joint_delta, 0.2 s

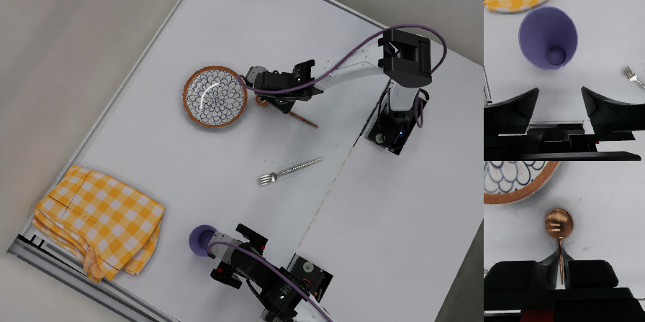R joints 28 102 60 -28 9 24, 312 -152 20, 35 3 -94, 5 -100 -1, 6. L joints -9 38 27 -37 -6 -8, 199 288 101, 67 1 -74, 2 -100 1, 95. Camera 201 229 1224, 10 -14 -98, -86 -51 -1

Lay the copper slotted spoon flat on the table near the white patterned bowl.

R500500500500500500494 L490510505497494486497
